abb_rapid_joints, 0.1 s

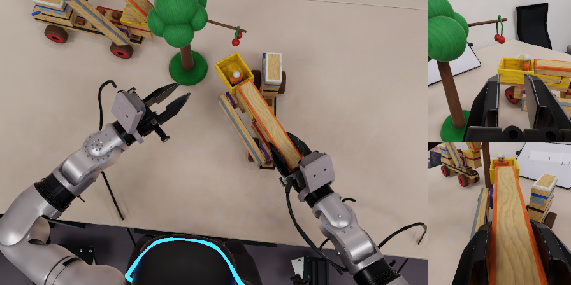R joints 2 -79 6 -34 72 2 2, 296 -136 160, 81 56 -17, 57 -82 1, 32. L joints -47 67 -39 -14 -72 0 -7, 360 57 208, 69 -72 0, -72 -69 0, 22. Camera 75 -31 917, 27 2 -96, 9 -100 0
T_ROB_R: MoveAbsJ [1.7,-79.3,5.6,-33.7,72.1,2.2,2.3], vmax, fine, tool0;
T_ROB_R: g_MoveTo 31.5;
T_ROB_L: MoveAbsJ [-47.0,66.8,-39.3,-14.0,-72.2,0.0,-7.0], vmax, fine, tool0;
T_ROB_L: g_MoveTo 22.2;

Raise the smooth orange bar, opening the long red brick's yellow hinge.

T_ROB_R: MoveAbsJ [-6.2,-76.6,10.0,-31.2,72.0,5.2,0.6], vmax, fine, tool0;
T_ROB_R: g_MoveTo 0.0;
T_ROB_L: g_MoveTo 23.5;
